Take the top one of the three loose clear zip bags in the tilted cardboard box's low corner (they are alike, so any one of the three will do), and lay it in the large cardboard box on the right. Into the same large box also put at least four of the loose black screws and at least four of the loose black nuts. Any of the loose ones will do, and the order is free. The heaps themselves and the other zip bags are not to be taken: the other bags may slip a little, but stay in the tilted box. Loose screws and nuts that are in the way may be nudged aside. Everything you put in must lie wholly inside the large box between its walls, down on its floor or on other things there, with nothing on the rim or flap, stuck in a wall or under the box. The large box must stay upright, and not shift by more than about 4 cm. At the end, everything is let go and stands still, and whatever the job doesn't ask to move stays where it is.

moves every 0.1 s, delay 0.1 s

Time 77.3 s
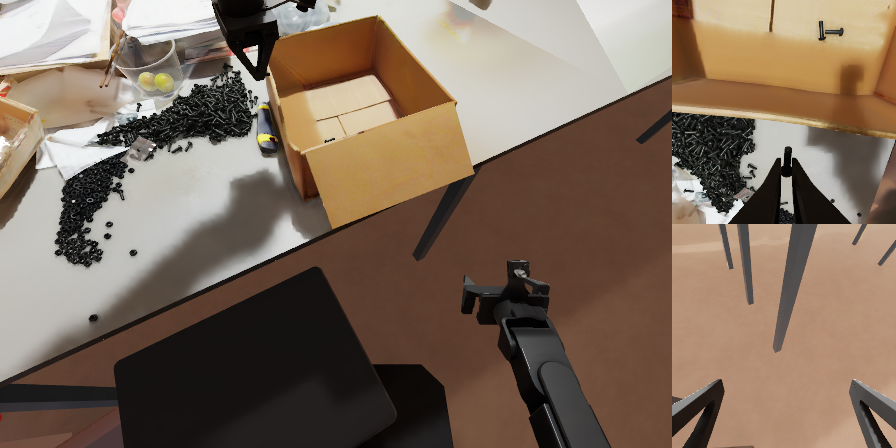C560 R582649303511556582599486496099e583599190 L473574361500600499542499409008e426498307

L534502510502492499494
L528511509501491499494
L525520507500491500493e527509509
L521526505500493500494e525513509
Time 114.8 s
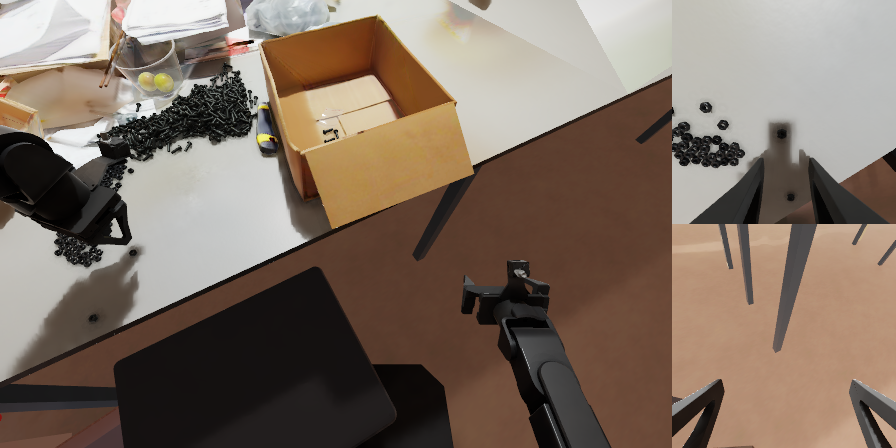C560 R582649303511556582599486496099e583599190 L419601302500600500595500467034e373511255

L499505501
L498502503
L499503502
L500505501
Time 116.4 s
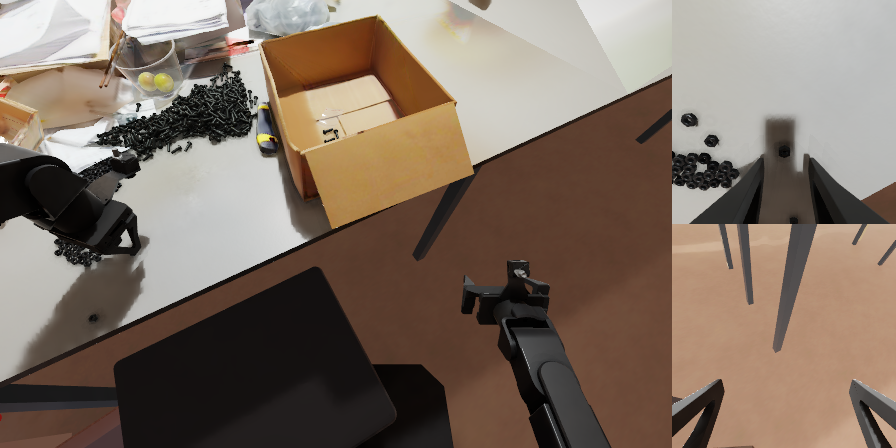C560 R582649303511556582599486496099e583599190 L418608302501600501595499468034e374514257

L499507498
L500506499
L500506500
L500507499
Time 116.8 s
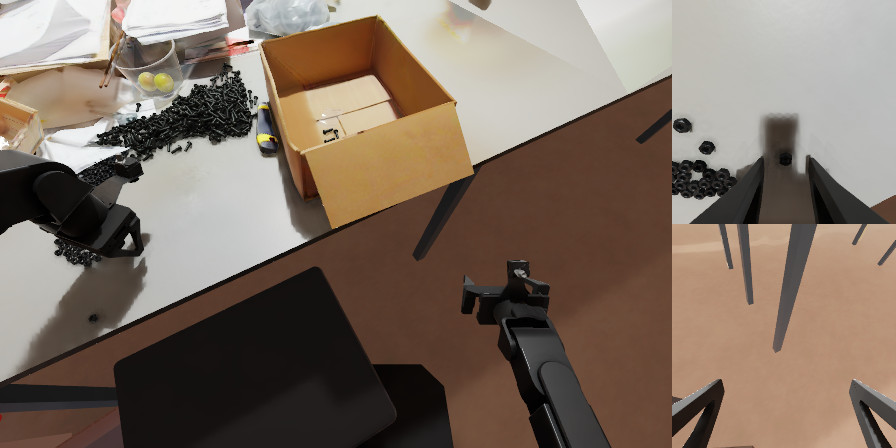C560 R582649303511556582599486496099e583599190 L418611302501600501595500468034e374515258

L499506498
L499504498
L500502499
L500501499500501501467
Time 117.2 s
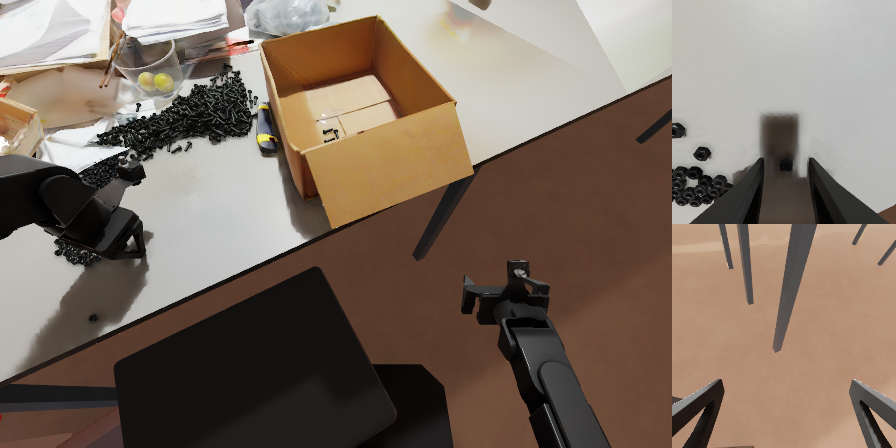C560 R582649303511556582599486496099e583599190 L418612302501600501595500468034e375516259

L500501499500501501467
L501501498499500500482
L501500498499500500492
L501500498500500500492
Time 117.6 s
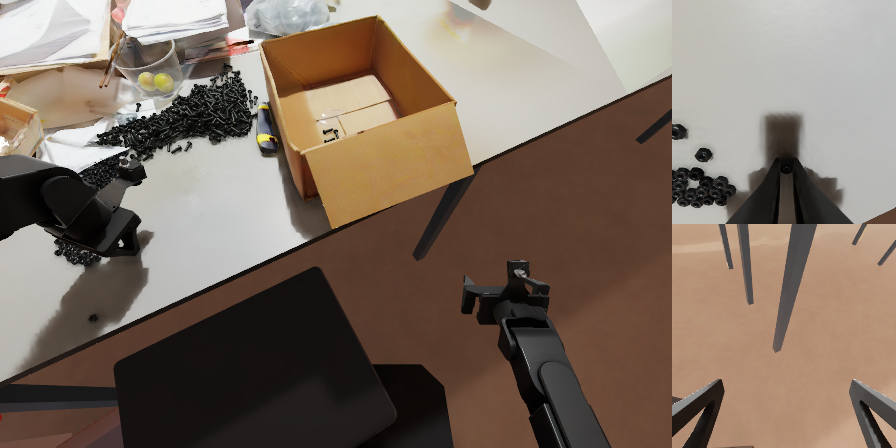C560 R582649303511556582599486496099e583599190 L418612302500600501595501468009e375516259

L501500499500500500492
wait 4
L505487502
L511474506
L520466515
L526463524505502498492
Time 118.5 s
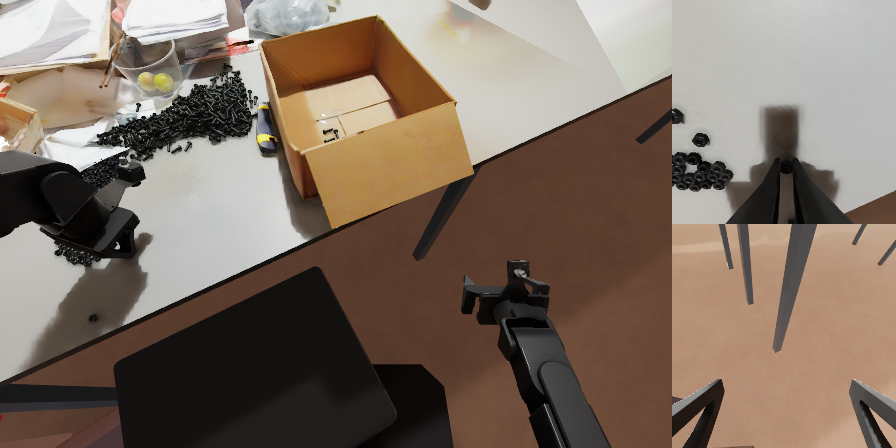C560 R582649303511556582599486496099e583599190 L419609301498600496595501470009e375515260

L529465525505502498492
L528467524504502498492
L528468525504502498492
L528469526504501499492
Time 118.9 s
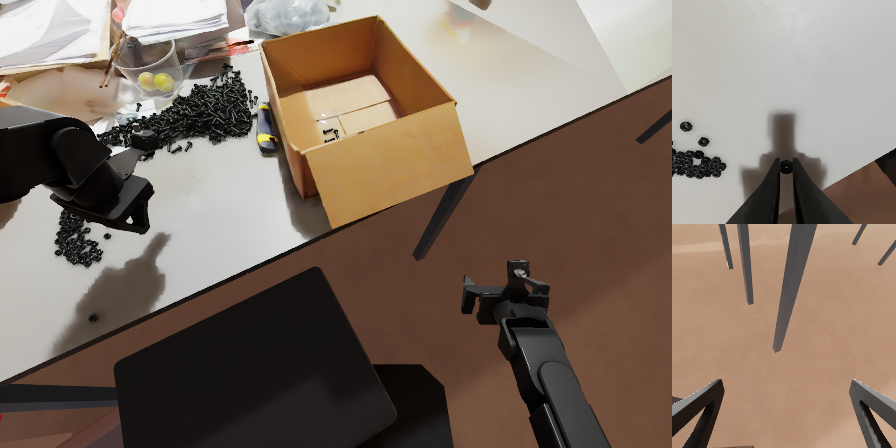C560 R582649303511556582599486496099e583599190 L428600307499600497595500469009e378513266

L530470525504501499492e511497519
L530470525504502499492e512496520
L530473524504502498492
L527477522503501499492
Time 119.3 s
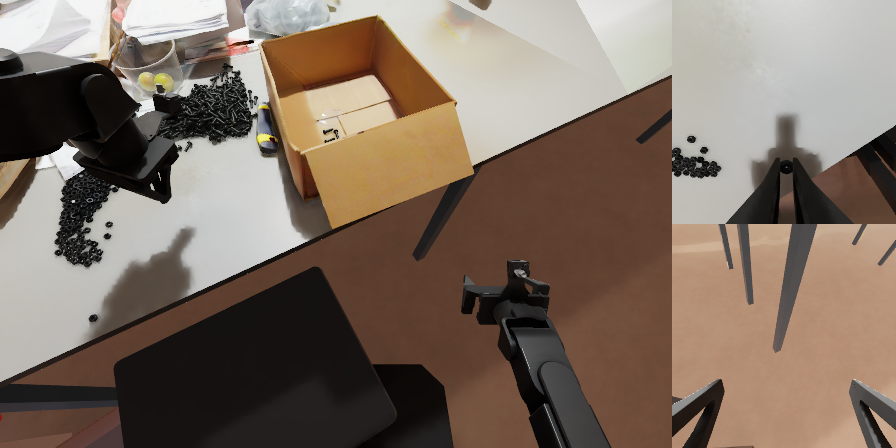C560 R582649303511556582599486496099e583599190 L441591314499600496595500468009e384512276

L526474526505500499492
L526473528505500499492
L526474528504499499492
L527475529504499499492
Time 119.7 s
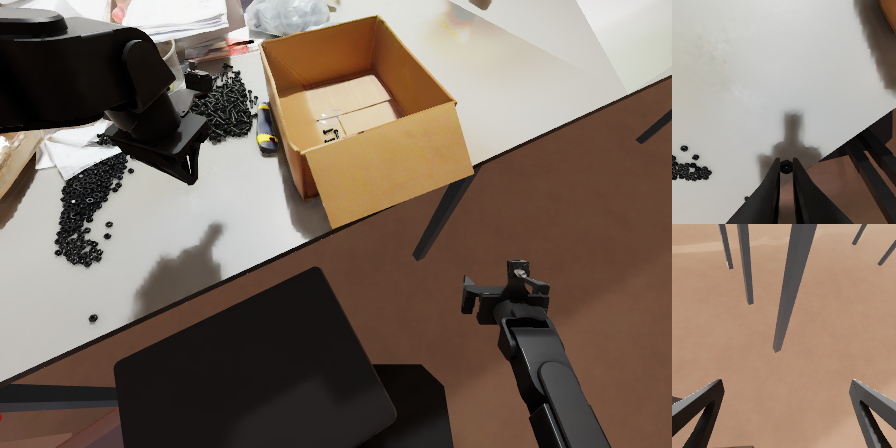C560 R582649303511556582599486496099e583599190 L451585321499600497594500467009e392510285

L528476529504500499492e524481522
L528476528504499499492e526479521
L524476530505499501492
L525481527
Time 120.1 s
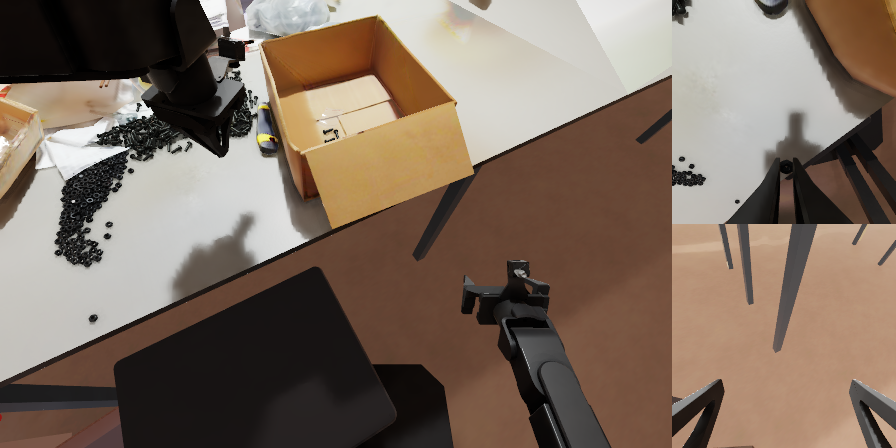C560 R582649303511556582599486496099e583599190 L462580328499600498594500467009e400506293

L526483526
L528481528503499498492
L529480529503499498492e529482515
L529481529504498499492e531481514
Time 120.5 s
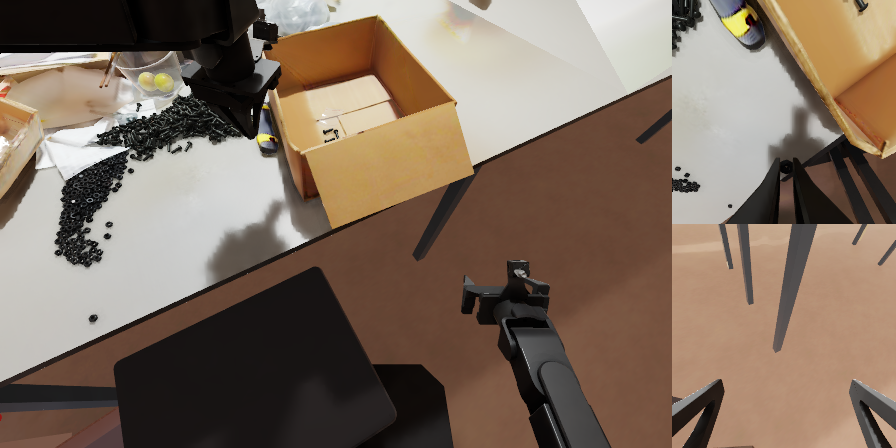C560 R582649303511556582599486496099e583599190 L473578334500600496594499467009e411505300

L527483531505499501492
L528489528503499499492
L527493528502498499492
L527496526
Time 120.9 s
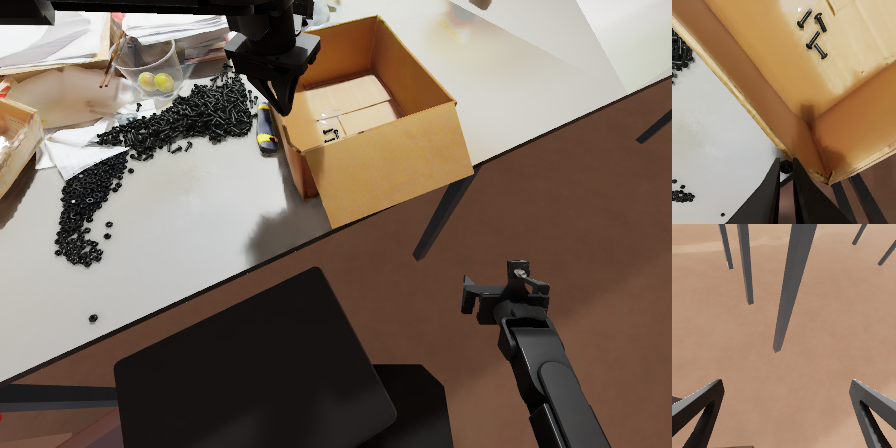C560 R582649303511556582599486496099e583599190 L485575345499600499594501466009e426502307

L528501524e533498511
L528506522e533501510
L523512523
L522516523
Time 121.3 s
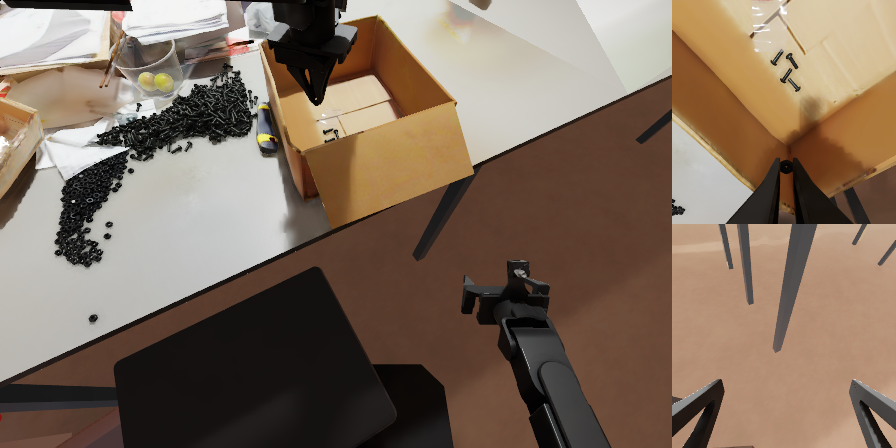C560 R582649303511556582599486496099e583599190 L498578352500600500594500466009e438504312

L518524518
L515526517
L511528514
L508528513
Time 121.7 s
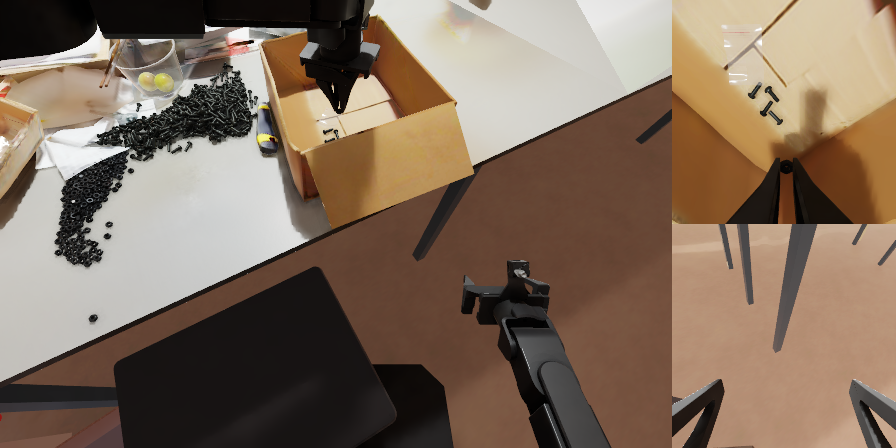C560 R582649303511556582599486496099e583599190 L505589357500600500594500466009e448510314

L503517508
L500514507
L500512508
L501515506
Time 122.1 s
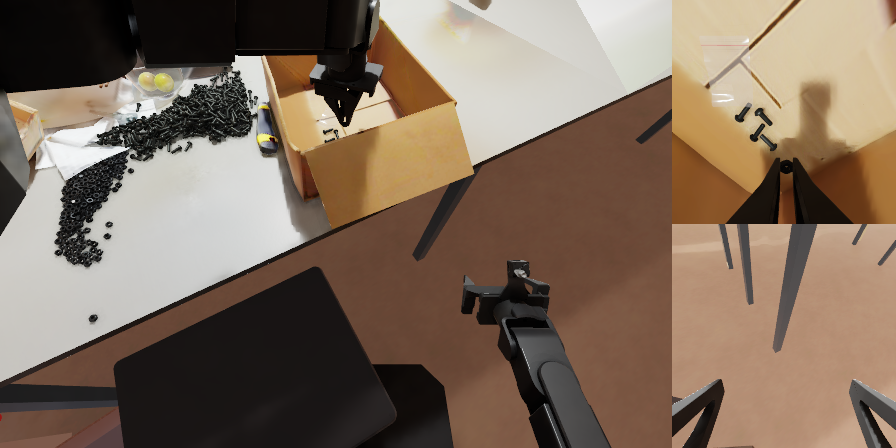C560 R582649303511556582599486496099e583599190 L506596359500600500594500467009e452516315

L502515503
L501506504
L499503504
L498503505
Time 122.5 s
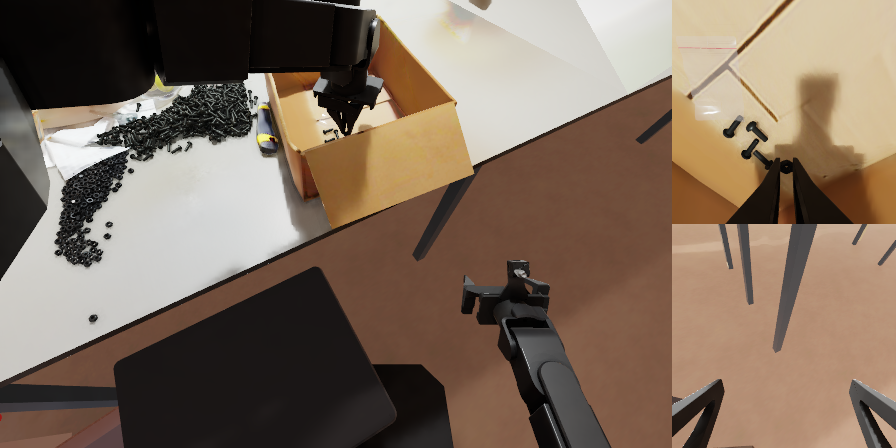C560 R582649303511556582599486496099e583599190 L507601359500600499595500467009e454520315

L499506504
L499508503
L500507503
L500506503
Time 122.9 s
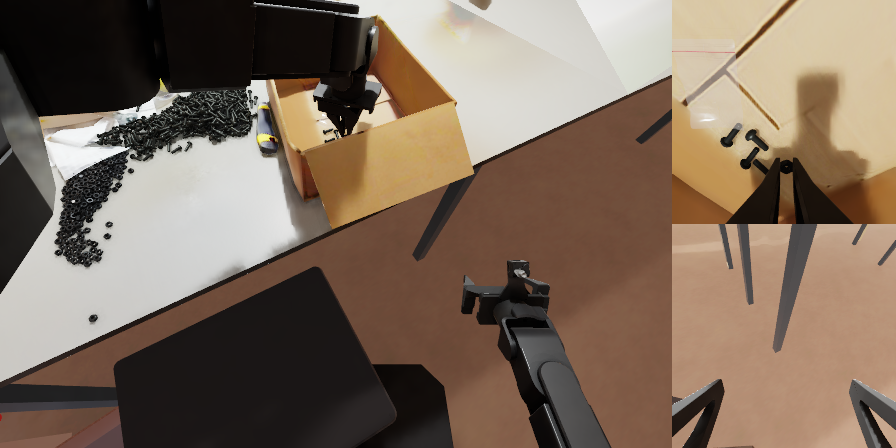C560 R582649303511556582599486496099e583599190 L507605359500600499595500467009e455521315

L499502503
L499500503501499500514
L499498503501500500510
L499498503501500499508
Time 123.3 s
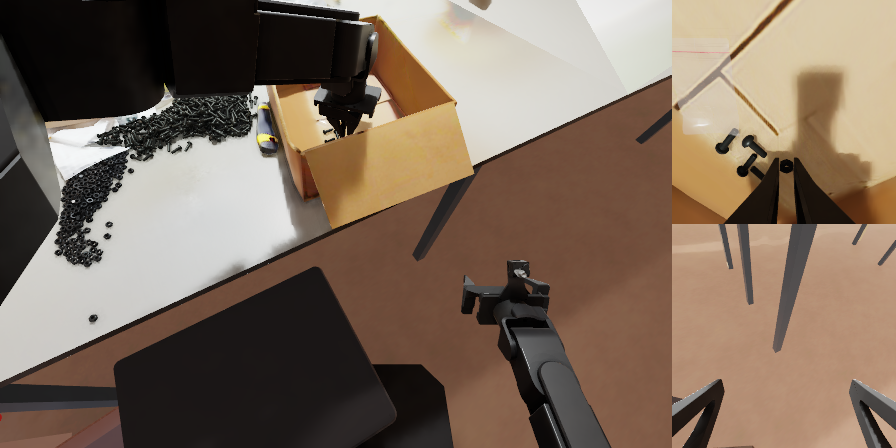C560 R582649303511556582599486496099e583599190 L507606359500600499595500468019e455522315

L499498503
L499498502
L499498502
L499498502
L499498502
L499499501
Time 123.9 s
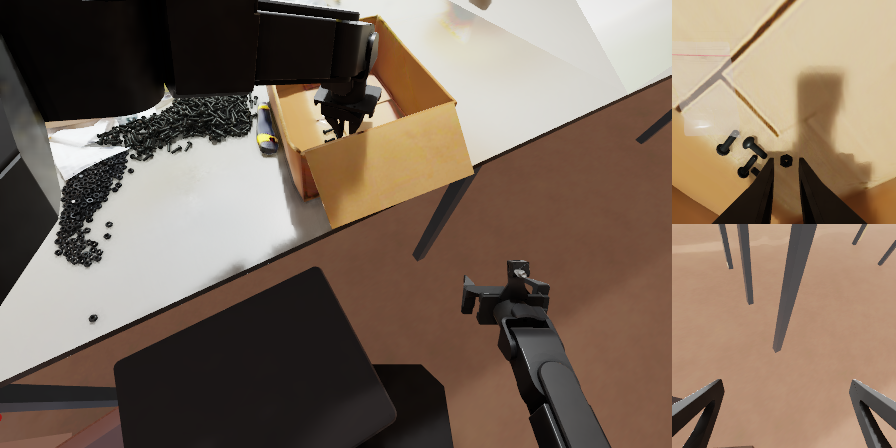C560 R582649303511556582599486496099e583599190 L507606359500600500594500467019e455522315

hold
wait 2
L497475499
L495451498
L486433498
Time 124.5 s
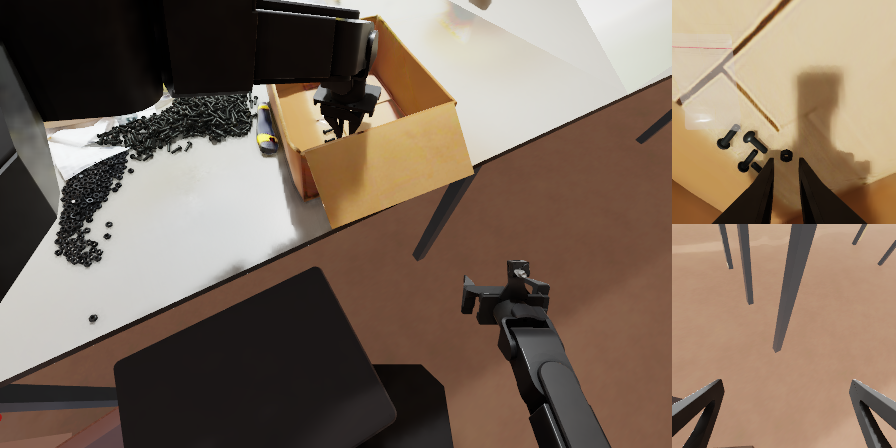C560 R582649303511556582599486496099e583599190 L506601357499600497595500468019e452518315

L479427499504501499500
L475446492502500500500
L476464488500499500500
L477474485500498500500
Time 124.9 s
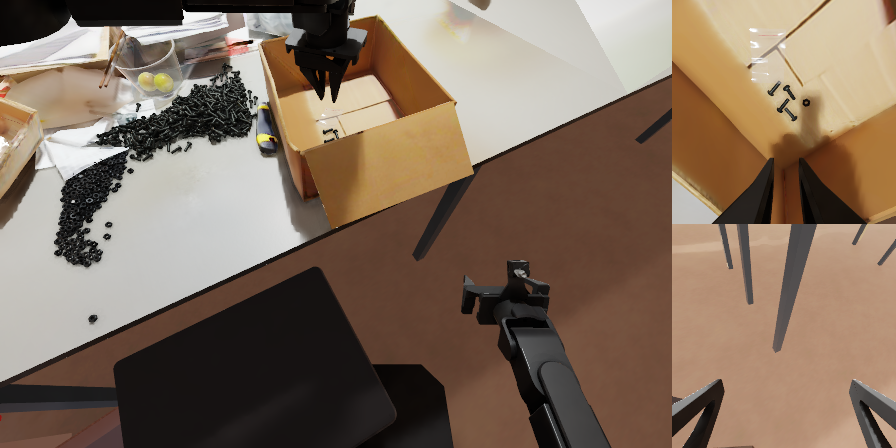C560 R582649303511556582599486496099e583599190 L497581356500600499596500471019e440505312

L474475487501496500500
L471476488501495499509
L470478487501495499509
L469483485501495500505
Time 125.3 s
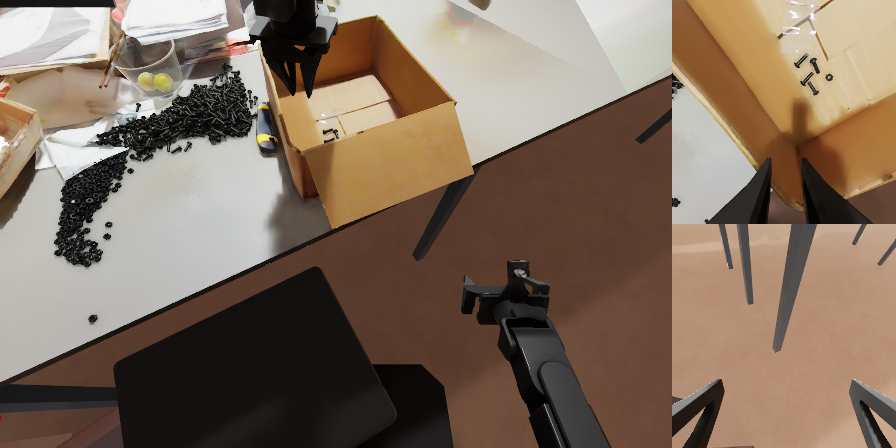C560 R582649303511556582599486496099e583599190 L487575352500600499598500478025e431501309

L470485485501496500500
L470488485501496499500
L468490485501495499500
L467492484501494500500e471489482
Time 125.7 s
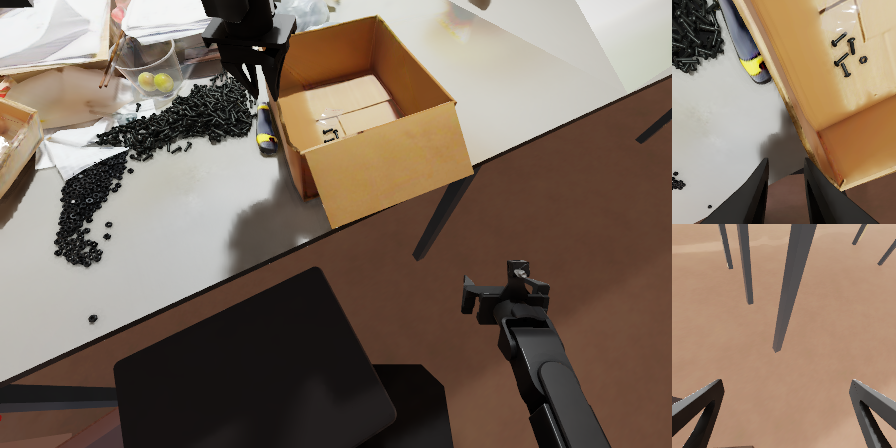C560 R582649303511556582599486496099e583599190 L472573346500600499599500487027e417499303

L469492485501495500500e473489482
L468493485501496501500
L466498485501494500500
L466500484500494500500
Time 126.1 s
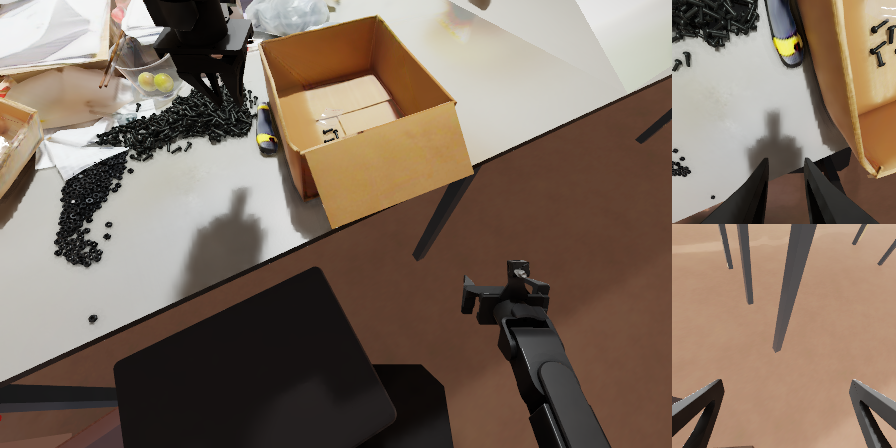C560 R582649303511556582599486496099e583599190 L460573341500600501600500496027e407499296

L467502483499494500500
L468504482500495501500
L467506482500494501500
L467507481499494500500
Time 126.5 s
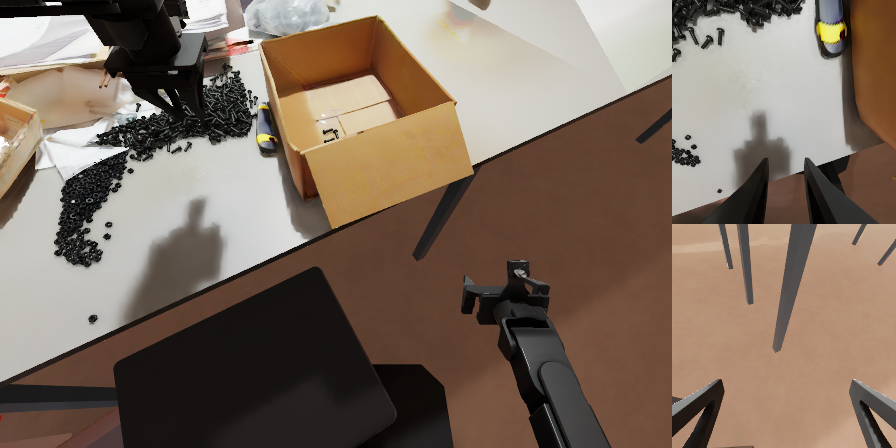C560 R582649303511556582599486496099e583599190 L449574336500600501600500504027e398500289

L468508482499494500500
L468511482499494500500
L469513481498495500500e478512477
L468515480498494500500e479513476
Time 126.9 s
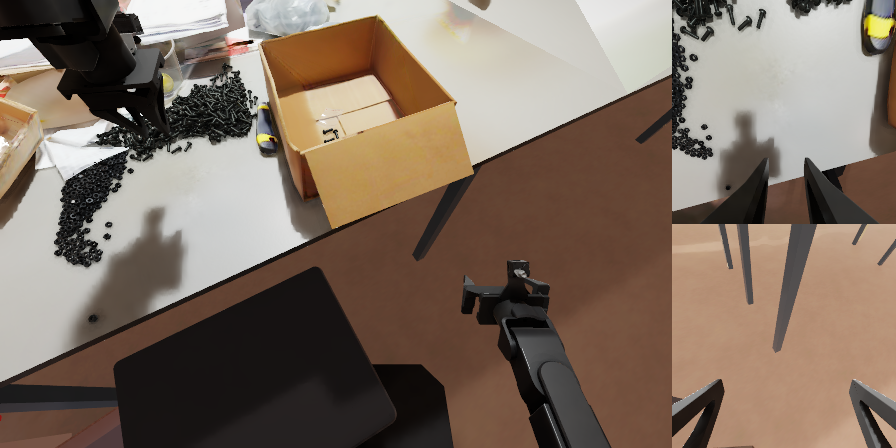C560 R582649303511556582599486496099e583599190 L434578331499600502599501514027e388502279

L471515480498494499500
L472512483499494500500
L472513483499494500500
L471517481498494500500
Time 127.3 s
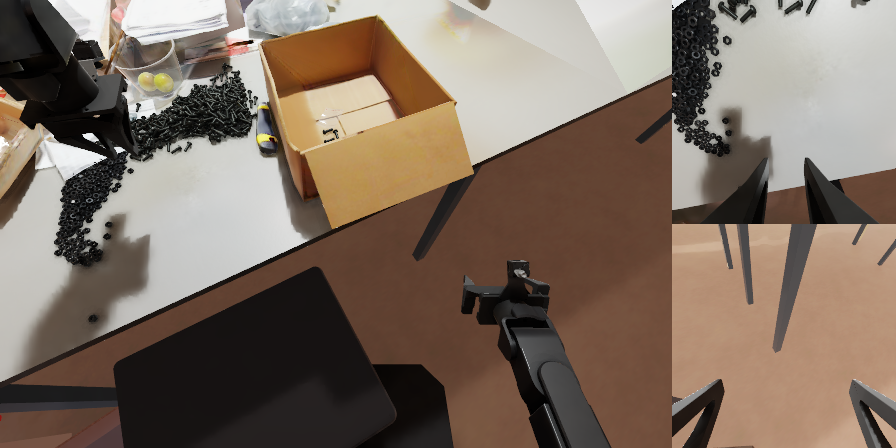C560 R582649303511556582599486496099e583599190 L422583325500600501597500523027e381506270

L469518481499494500500
L470518482499496500500
L469519482498496500500
L472521484498497500500e490510480
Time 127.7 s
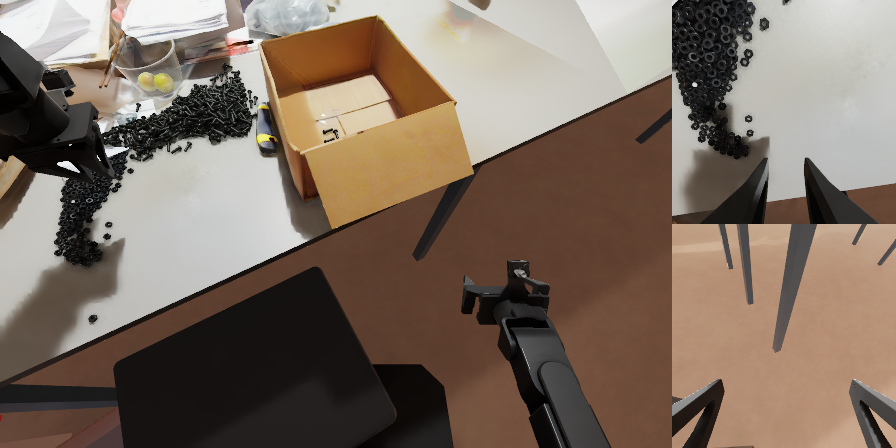C560 R582649303511556582599486496099e583599190 L412590319501600501596499527027e377508262

L473521487e492510483
L480515490
L488511497
L493513499
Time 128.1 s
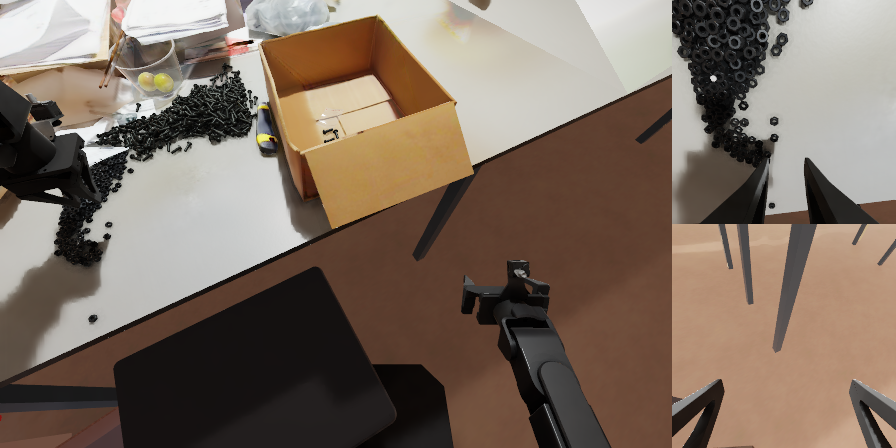C560 R582649303511556582599486496099e583599190 L405596316500600501596500528027e374511258

L496515497
L498512498
L498509499
L499508498
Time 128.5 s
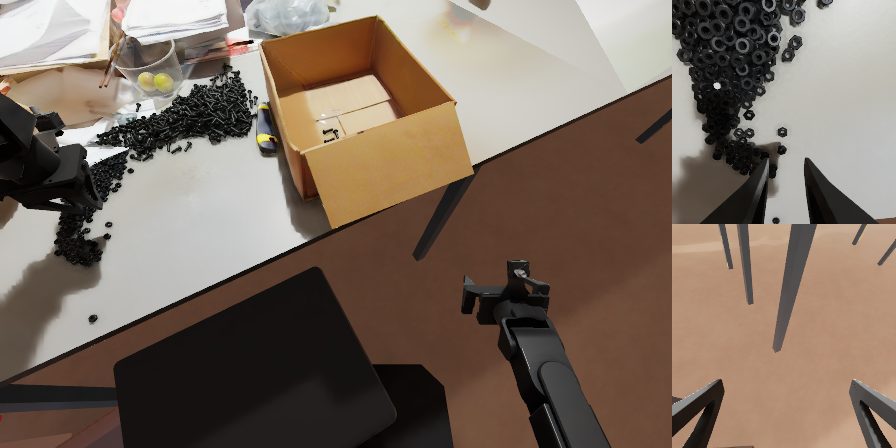C560 R582649303511556582599486496099e583599190 L403601315499600501596500529027e374513258

L500506499
L501507499
L502508500
L503508499
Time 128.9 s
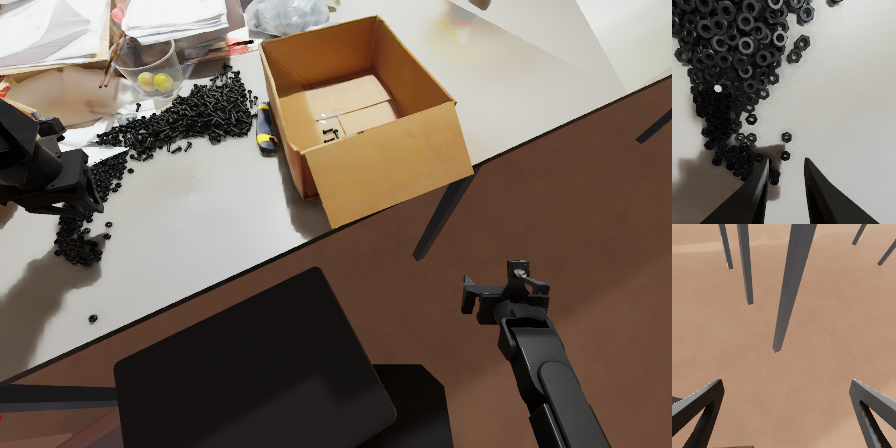C560 R582649303511556582599486496099e583599190 L402603315499600501595500530027e374513258

L503504500
L503502500
L503501500
L503501500
L503501500
L503501500
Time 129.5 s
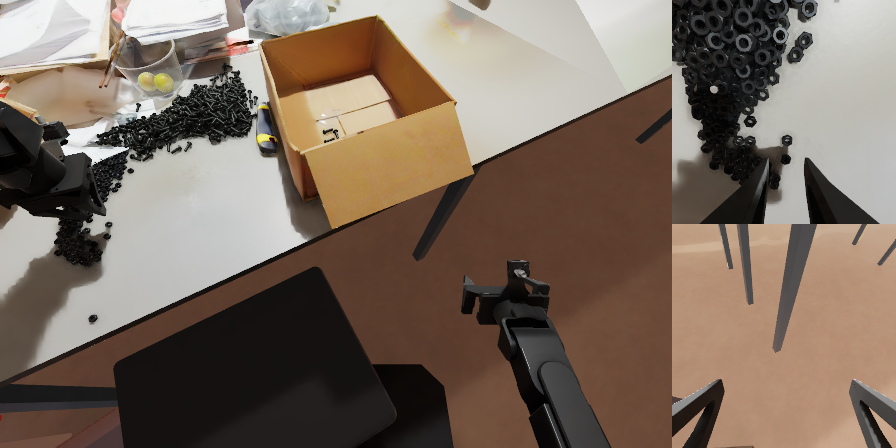C560 R582649303511556582599486496099e583599190 L402605315500600500595500530027e375514259

L502500501
hold
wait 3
L500506500
L499511499
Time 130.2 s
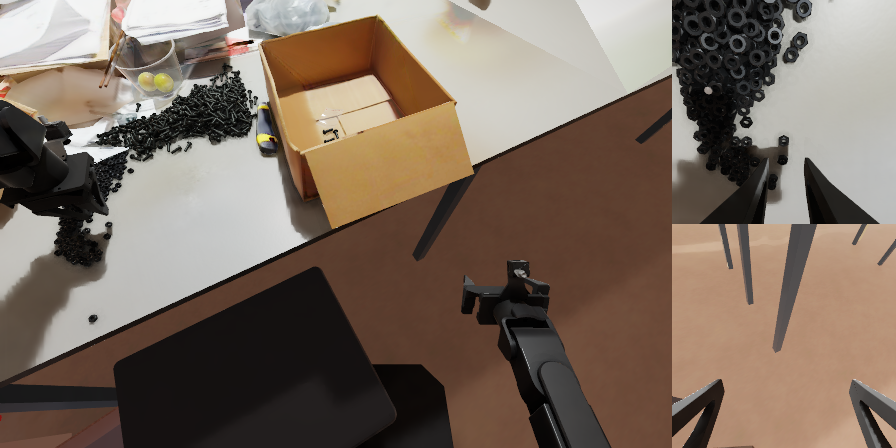C560 R582649303511556582599486496099e583599190 L403605315500600501595500530027e375514259

L498513497
L498511496
L498509498
L499506498
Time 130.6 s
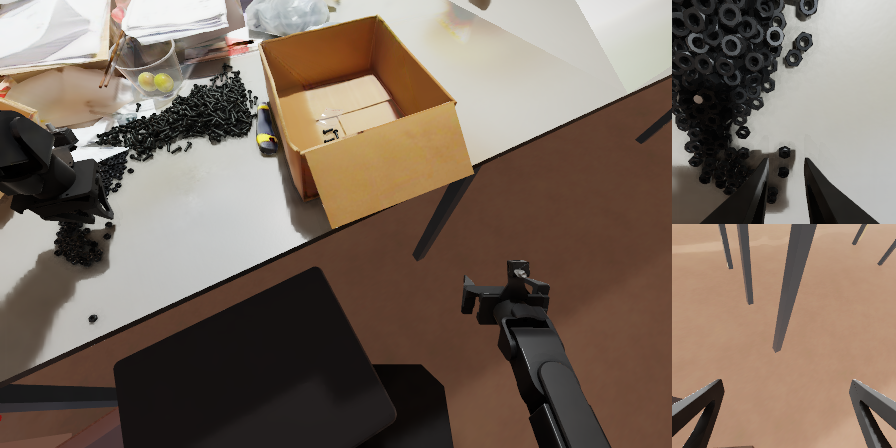C560 R582649303511556582599486496099e583599190 L403609315500600501595500530027e375516261

L499506498
L500507498
L500506497
L500505497
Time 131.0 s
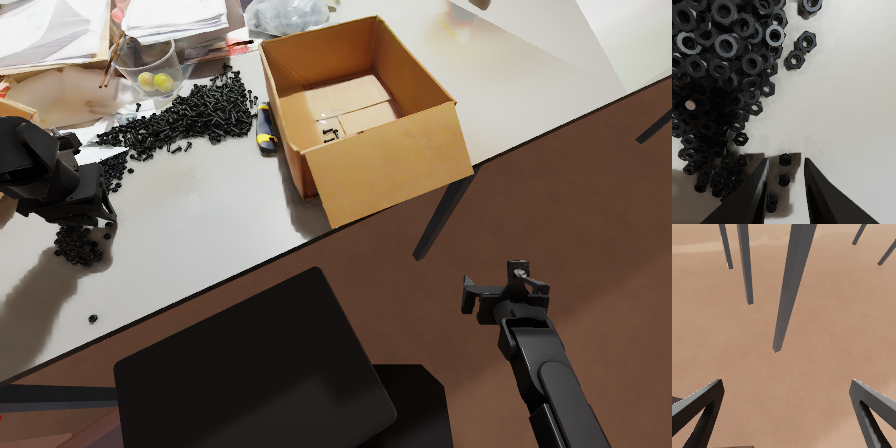C560 R582649303511556582599486496099e583599190 L403611315500600501595500530027e375517261

L499505498
L500504498
L500502498
L500501499500500500474
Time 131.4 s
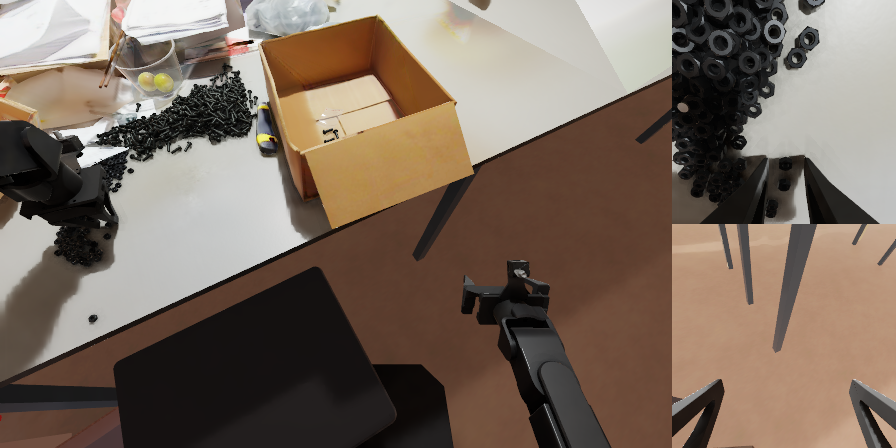C560 R582649303511556582599486496099e583599190 L403612315500600501595500530027e376517262

L499501498500500500474
L500501498499500500488
L499501497
L499501498
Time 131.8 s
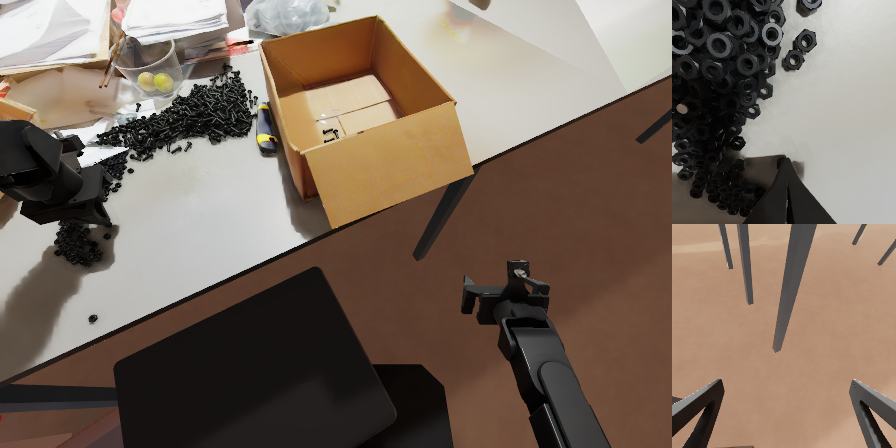C560 R582649303511556582599486496099e583599190 L403612315500600501596500530000e376517262

L499501498
L499501498
L499501498
L499501498
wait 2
L499495499
L499490499
L500487501501500501527
L501485504502501500527
L503487505503501499520
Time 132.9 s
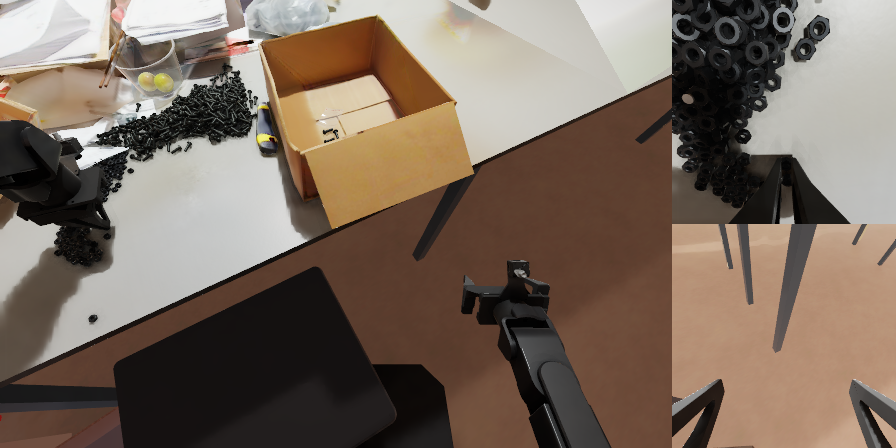C560 R582649303511556582599486496099e583599190 L402612314499600497595502530016e376517262

L502487508504501500500
L501487507504500500500
L501487508504500499500
L502487508504501499500
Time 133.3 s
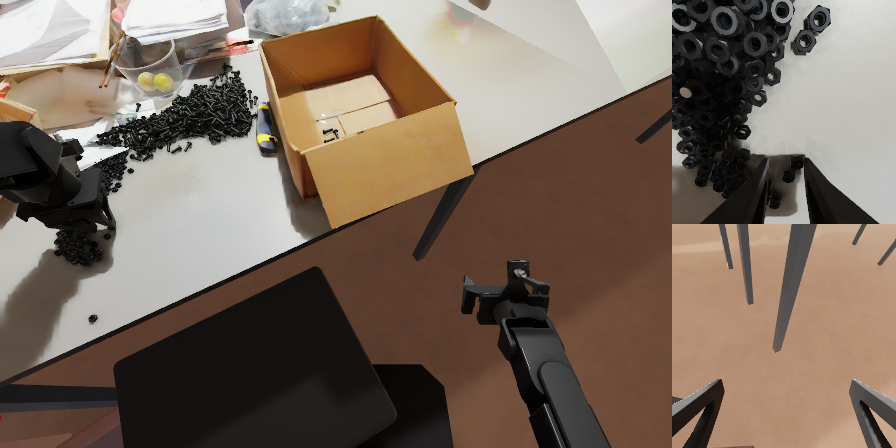C560 R582649303511556582599486496099e583599190 L402611313499600497595502530027e376517261

L500487508504500499500
L501490506
L501495503
L501496503
